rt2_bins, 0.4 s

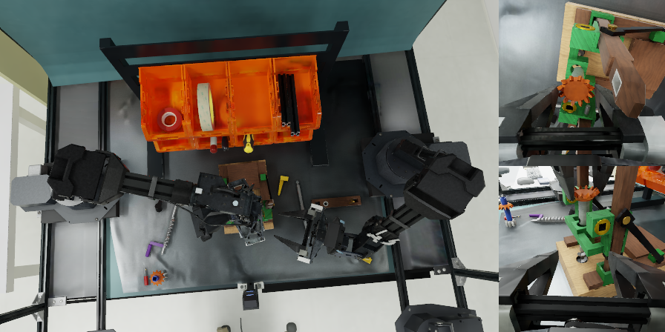R -159 -97 122, 35 93 -12, 93 -36 -2, 54. L -128 -6 167, -3 -1 -100, 97 23 -3, 39. Camera -198 -10 1043, 22 -1 -98, -8 -100 0

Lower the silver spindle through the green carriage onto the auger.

0 128 128 128 128 128 128 2 128 128 125 129 130 130 255
